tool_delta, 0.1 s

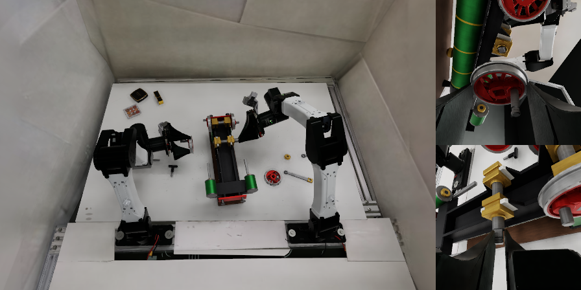R 87 821 518, -93 24 -26, -7 59 81, 11. L -121 831 496, 97 4 24, -4 -94 34, 66. Camera 953, 0 86 51, 100 0 0

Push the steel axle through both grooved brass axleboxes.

R505501514504502497489 L500500500500500500485
